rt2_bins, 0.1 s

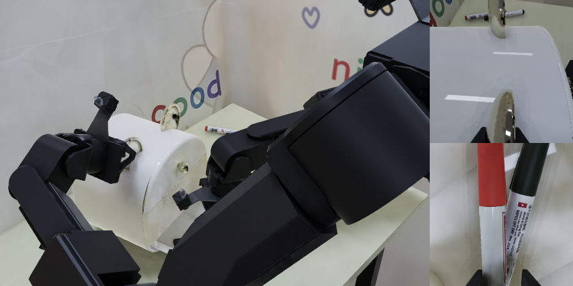R 355 21 53, 5 14 -99, 94 -35 0, 25. L 468 142 241, 17 -85 -50, -98 -20 0, 17. Camera -187 604 814, 56 -59 -57, -73 -69 0

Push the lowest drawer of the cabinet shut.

0 125 126 136 136 124 119 190 128 128 128 128 128 128 239
